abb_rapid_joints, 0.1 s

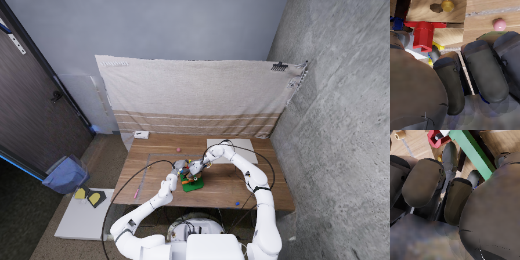R joints 27 -24 -83 -67 -90 64 -39, 518 56 199, 13 7 -99, 21 -98 -4, 27, tips -14 -149 235, -10 -179 234, 4 -138 136, 28 -137 128, 36 -151 114. L joints 34 54 45 -132 16 50 -8, 575 96 205, 19 -46 -87, 95 32 4, 28, tips -55 149 221, -52 184 221, -24 140 124, -1 144 121, 16 150 113. Camera -42 73 1317, 67 -2 -74, -2 -100 1
T_ROB_R: MoveAbsJ [27.0,-23.7,-83.3,-67.1,-89.7,64.0,-38.7], vmax, fine, tool0;
T_ROB_R: g_MoveTo 27.0;
T_ROB_R: Set_thumb [-13.6,-148.7,234.9];
T_ROB_R: Set_index [-9.9,-178.8,233.8];
T_ROB_R: Set_middle [3.7,-138.2,136.1];
T_ROB_R: Set_ring [28.2,-136.9,127.7];
T_ROB_R: Set_little [36.3,-150.8,114.1];
T_ROB_L: MoveAbsJ [33.6,54.1,44.7,-132.2,16.0,49.7,-8.1], vmax, fine, tool0;
T_ROB_L: g_MoveTo 28.1;
T_ROB_L: Set_thumb [-54.7,149.1,220.7];
T_ROB_L: Set_index [-51.8,183.7,221.4];
T_ROB_L: Set_middle [-24.2,140.1,124.4];
T_ROB_L: Set_ring [-0.8,144.2,121.4];
T_ROB_L: Set_little [16.0,150.4,113.2];

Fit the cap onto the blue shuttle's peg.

T_ROB_R: MoveAbsJ [28.1,-25.2,-81.8,-69.3,-86.9,66.4,-36.3], vmax, fine, tool0;
T_ROB_R: g_MoveTo 31.8;
T_ROB_R: Set_middle [3.6,-138.3,135.9];
T_ROB_R: Set_ring [28.3,-136.8,127.9];
T_ROB_R: Set_little [36.3,-150.9,114.0];
T_ROB_L: MoveAbsJ [33.5,54.2,44.8,-132.2,15.8,49.7,-7.9], vmax, fine, tool0;
T_ROB_L: g_MoveTo 30.5;
T_ROB_L: Set_thumb [-54.2,149.9,220.4];
T_ROB_L: Set_index [-51.5,183.1,221.2];
